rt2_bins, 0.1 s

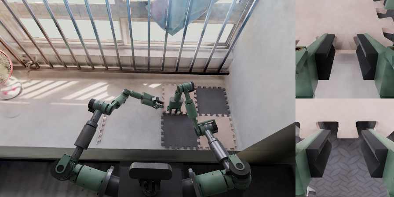R 547 -170 68, -1 2 -100, -2 -100 -2, 33. L 615 -76 56, -1 -83 -56, -100 1 1, 25. Camera -107 -1 1380, 51 3 -86, 4 -100 -1

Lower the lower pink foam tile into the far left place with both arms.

0 128 128 127 128 128 128 141 128 128 128 128 128 128 255
